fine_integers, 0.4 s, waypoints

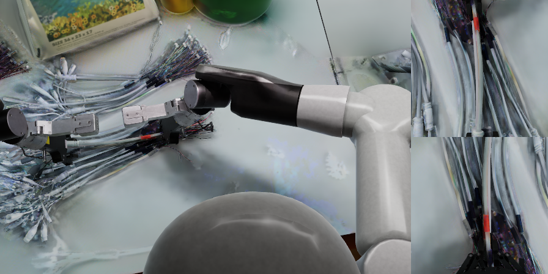R 405 81 40, 0 48 -88, 100 1 0, 11. L 409 309 48, 0 -26 -96, -100 5 -1, 33. Camera 108 23 1088, 25 -5 -97, -19 -98 0
40514,8083,4002,-19306,-19515,-4934,1148,40914,30880,4845,20271,-21357,2872,3327

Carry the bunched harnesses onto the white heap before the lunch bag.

40448,8053,3918,-19294,-19521,-4902,0,40695,30882,4584,20197,-21393,2788,0
